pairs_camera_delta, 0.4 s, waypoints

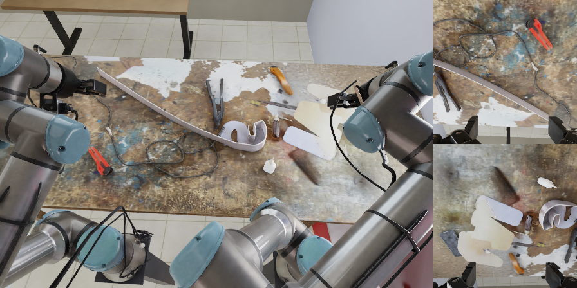R 367 -104 743, 2 4 100, -100 -6 2, 88. L -360 -143 746, 4 2 100, -100 -2 4, 88. Camera 993, 0 -50 -86

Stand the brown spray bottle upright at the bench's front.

R: position x=+7 y=-14 z=+27 rotation rx=-5.9 ry=-3.6 rz=+2.8
